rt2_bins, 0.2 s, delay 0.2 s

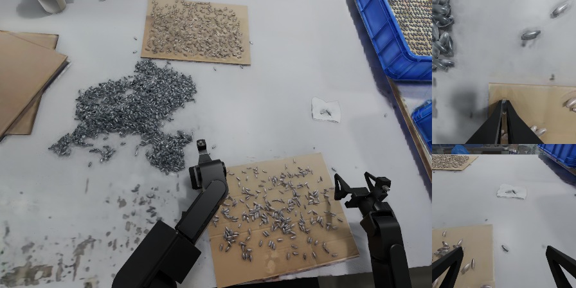R 444 -234 92, 94 0 -35, 0 -100 1, 99. L 486 224 19, 20 2 -98, 16 -99 1, 5. Camera 259 284 820, 39 -12 -91, -8 -99 10

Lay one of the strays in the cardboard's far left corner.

0 128 128 128 128 128 128 3 128 128 129 128 128 128 255
